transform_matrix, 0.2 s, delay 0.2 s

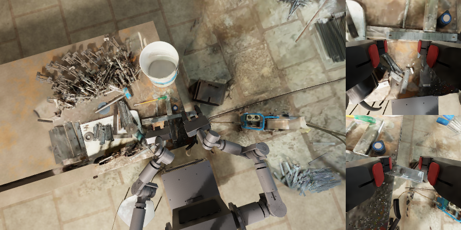R 694 -175 31, 60 -2 -80, 12 -99 11, 103. L 655 105 41, 36 -4 -93, -12 -99 0, 106. Camera 576 4 1420, 9 -3 -100, -30 -96 0
right matrix: 0.787 0.120 0.605 0.694 0.164 -0.986 -0.017 -0.175 0.595 0.112 -0.796 0.031; gripper: 0.103
left matrix: 0.924 -0.118 0.363 0.655 -0.111 -0.993 -0.039 0.105 0.365 -0.004 -0.931 0.041; gripper: 0.106

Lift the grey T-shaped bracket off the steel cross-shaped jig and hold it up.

right matrix: 0.790 0.117 0.602 0.696 0.155 -0.988 -0.012 -0.152 0.593 0.103 -0.798 0.031; gripper: 0.106
left matrix: 0.925 -0.118 0.363 0.655 -0.111 -0.993 -0.039 0.105 0.365 -0.004 -0.931 0.041
